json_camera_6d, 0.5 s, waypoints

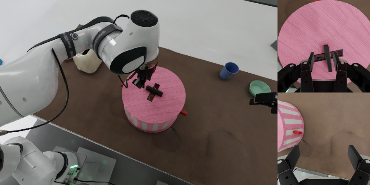R 438 51 538, -15 15 98, 93 36 9, 87. L 31 -47 685, 5 40 92, 62 -73 29, 44. Camera 859, -1 -43 -90
{"right": {"position": [0.438, 0.051, 0.538], "rotation": [0.340, -0.921, 0.191, 0.928, 0.361, 0.090], "gripper": 0.087}, "left": {"position": [0.031, -0.047, 0.685], "rotation": [-0.783, -0.555, 0.282, 0.621, -0.730, 0.286], "gripper": 0.044}}

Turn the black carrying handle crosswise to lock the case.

{"right": {"position": [0.438, 0.051, 0.538], "rotation": [0.339, -0.921, 0.192, 0.928, 0.361, 0.090], "gripper": 0.087}, "left": {"position": [-0.052, -0.068, 0.673], "rotation": [-0.564, -0.758, 0.328, 0.821, -0.558, 0.121], "gripper": 0.084}}
